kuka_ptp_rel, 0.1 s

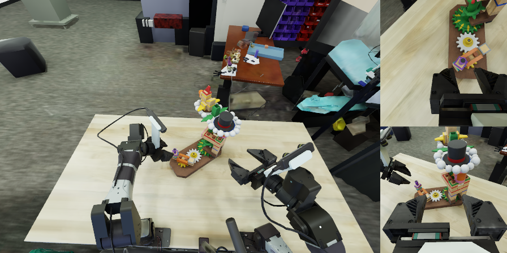R joints 20 37 56 -35 -12 -1, 245 -117 327, 82 51 -27, 52 -85 -4, 82. L joints 8 81 67 -47 38 50, 354 184 176, 47 -55 -69, -78 -63 -2, 45. Camera -58 76 865, 63 1 -78, 4 -100 2

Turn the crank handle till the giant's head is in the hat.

R: PTP_REL {A1 -0.54, A2 0.60, A3 -4.15, A4 6.24, A5 -0.67, A6 -0.12}
R: GRIP(71.8)
L: PTP_REL {A1 0.05, A2 -0.01, A3 -0.04, A4 0.07, A5 0.09, A6 0.00}
L: GRIP(44.8)
